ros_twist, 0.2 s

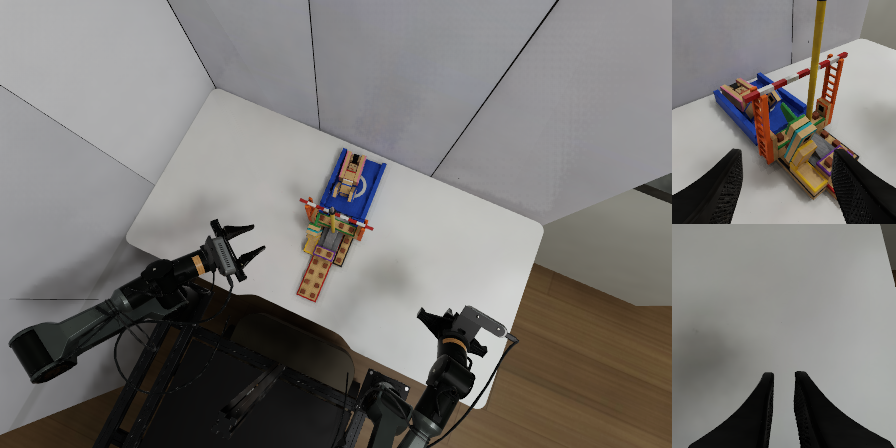R 254 -351 241, 55 -6 -83, -12 -99 -1, 12. L 224 161 240, 76 -55 -34, -59 -81 -1, 54. Camera 153 -96 1151, 20 10 -97, 42 -91 0

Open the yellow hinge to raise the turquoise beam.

right_twist: {linear: {x: 0.000, y: 0.002, z: 0.000}, angular: {x: 0.00, y: 0.00, z: 0.00}}
right_gripper: {position: 0.054}
left_twist: {linear: {x: 0.002, y: -0.001, z: -0.001}, angular: {x: -0.02, y: -0.03, z: 0.03}}
left_gripper: {position: 0.095}
